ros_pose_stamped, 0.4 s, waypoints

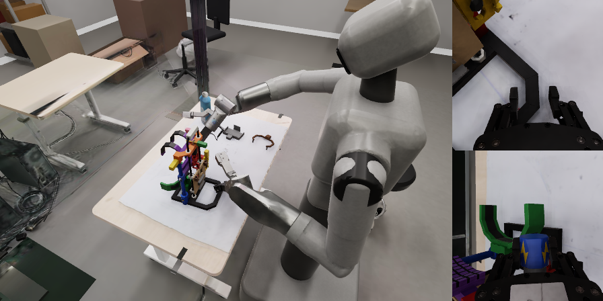R 567 1 109, 36 67 -65, 10 -72 -69, 32. L 395 41 29, 55 -44 -71, -62 -78 0, 35. Camera 95 614 844, 32 -65 -69, -90 -44 0
right_pose: {position: {x: 0.5666, y: 0.0011, z: 0.1086}, orientation: {x: -0.908, y: 0.022, z: -0.188, w: 0.374}}
right_gripper: {position: 0.0317}
left_pose: {position: {x: 0.3949, y: 0.0406, z: 0.0292}, orientation: {x: 0.873, y: -0.305, z: 0.358, w: 0.128}}
left_gripper: {position: 0.0352}

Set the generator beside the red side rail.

right_pose: {position: {x: 0.5669, y: 0.0011, z: 0.1087}, orientation: {x: -0.908, y: 0.022, z: -0.188, w: 0.374}}
right_gripper: {position: 0.0000}
left_pose: {position: {x: 0.4025, y: 0.0348, z: 0.0217}, orientation: {x: 0.873, y: -0.306, z: 0.359, w: 0.128}}
left_gripper: {position: 0.0355}
